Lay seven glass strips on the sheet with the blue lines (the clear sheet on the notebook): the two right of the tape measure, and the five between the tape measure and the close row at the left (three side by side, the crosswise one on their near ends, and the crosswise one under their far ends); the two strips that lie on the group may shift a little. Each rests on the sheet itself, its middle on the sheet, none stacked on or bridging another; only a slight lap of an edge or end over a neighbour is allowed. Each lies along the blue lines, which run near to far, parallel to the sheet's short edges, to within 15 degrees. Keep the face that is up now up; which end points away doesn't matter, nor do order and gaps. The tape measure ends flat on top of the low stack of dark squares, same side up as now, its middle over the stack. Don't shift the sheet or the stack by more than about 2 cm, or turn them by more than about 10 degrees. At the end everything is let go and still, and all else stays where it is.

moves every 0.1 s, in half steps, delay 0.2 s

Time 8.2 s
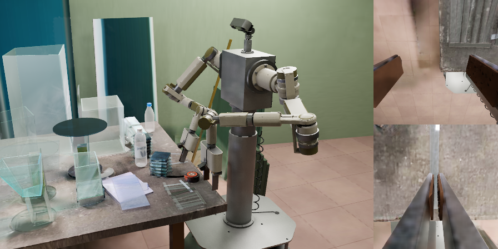C519 R494721718468594488466501594004 L528692601501600500465500594084

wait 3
R501500498500500500517
R501500496500500500517
R501500498500500500506
hold
hold
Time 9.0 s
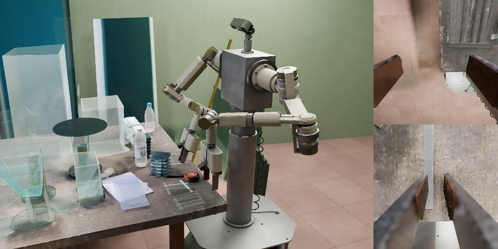C519 R494721718468594488466500594020 L528692601501600500465500594084

hold
R500492500
R500484500
R503488491500502500505
R505492481500504500505
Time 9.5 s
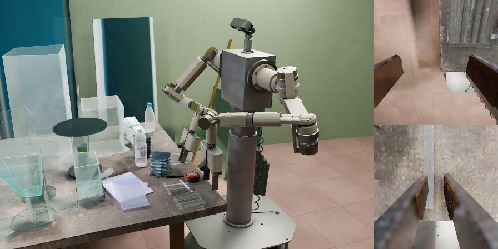C519 R494721718469594489466500594020 L528692601501600500465500594084

R506496485
R502498494
hold
hold
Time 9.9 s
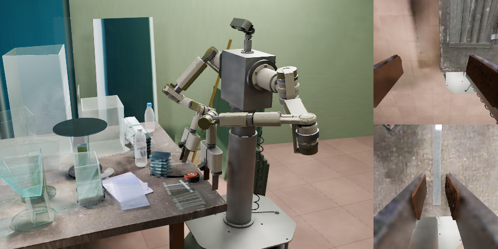C519 R495720716468594489467500594025 L528692601501600500465500594084

R500508500
R499514502
R499516502
R499512502
R500506500500500500481
